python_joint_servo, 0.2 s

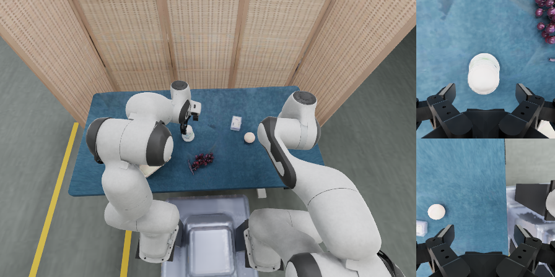R joints 0 -40 1 -154 0 113 44, 330 -246 303, -1 0 -100, -100 -3 1, 85. L joints -3 10 -5 -134 1 144 37, 512 177 121, 0 -1 -100, -100 1 0, 85. Camera -113 27 1138, 48 2 -88, 7 -100 2
right.servo_j([0.002, -0.700, 0.012, -2.688, 0.001, 1.979, 0.766])
right.gripper.move(0.085)
left.servo_j([-0.049, 0.176, -0.088, -2.340, 0.017, 2.516, 0.639])
left.gripper.move(0.085)

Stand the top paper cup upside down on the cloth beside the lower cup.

left.servo_j([-0.049, 0.175, -0.088, -2.340, 0.018, 2.516, 0.639])
